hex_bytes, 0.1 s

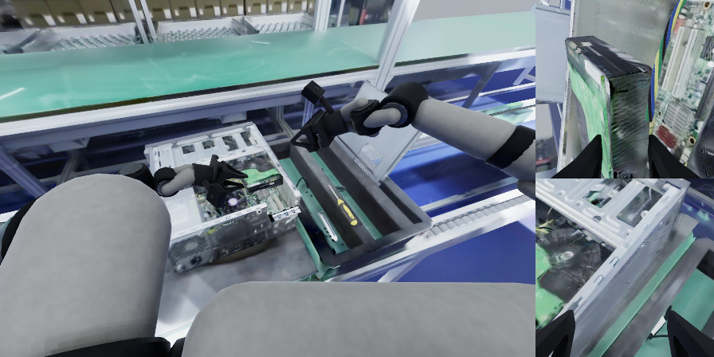R 88 344 491, -68 61 41, 51 0 86, 60. L -70 440 414, 86 44 26, -34 87 -35, 29. Base. Camera 693, 0 72 69, 100 0 0

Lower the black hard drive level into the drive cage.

80080080080080080056B7D78098147F77F1818FFF800800800
